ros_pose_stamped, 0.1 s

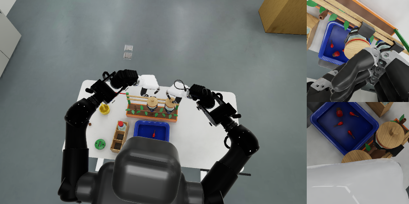R 467 -110 258, -28 29 -91, 71 70 0, 15, tips -36 136 188, -37 174 197, -41 131 146, -61 134 136, -82 139 129. L 488 2 273, -36 -20 -91, 48 -88 0, 35, tips 52 109 186, 56 179 197, 56 125 144, 76 130 135, 97 134 126. Camera -5 -34 1180, 44 2 -90, 8 -100 2
right_pose: {position: {x: 0.4671, y: -0.1103, z: 0.2578}, orientation: {x: -0.378, y: -0.903, z: -0.082, w: 0.190}}
right_gripper: {position: 0.0150}
right_thumb: {thumb_x: -0.0365, thumb_y: 0.1362, thumb_z: 0.1880}
right_index: {index_x: -0.0370, index_y: 0.1742, index_z: 0.1970}
right_middle: {middle_x: -0.0413, middle_y: 0.1306, middle_z: 0.1457}
right_ring: {ring_x: -0.0614, ring_y: 0.1337, ring_z: 0.1362}
right_little: {little_x: -0.0823, little_y: 0.1394, little_z: 0.1285}
left_pose: {position: {x: 0.4876, y: 0.0018, z: 0.2728}, orientation: {x: 0.947, y: 0.244, z: -0.201, w: 0.052}}
left_gripper: {position: 0.0348}
left_thumb: {thumb_x: 0.0522, thumb_y: 0.1092, thumb_z: 0.1856}
left_index: {index_x: 0.0558, index_y: 0.1793, index_z: 0.1966}
left_middle: {middle_x: 0.0558, middle_y: 0.1246, middle_z: 0.1436}
left_ring: {ring_x: 0.0764, ring_y: 0.1297, ring_z: 0.1346}
left_little: {little_x: 0.0967, little_y: 0.1337, little_z: 0.1255}

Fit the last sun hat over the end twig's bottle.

right_pose: {position: {x: 0.4672, y: -0.1105, z: 0.2480}, orientation: {x: -0.378, y: -0.902, z: -0.082, w: 0.191}}
right_gripper: {position: 0.0000}
right_thumb: {thumb_x: -0.0365, thumb_y: 0.1362, thumb_z: 0.1881}
left_gripper: {position: 0.0401}
left_thumb: {thumb_x: 0.0522, thumb_y: 0.1100, thumb_z: 0.1856}
left_index: {index_x: 0.0558, index_y: 0.1790, index_z: 0.1966}
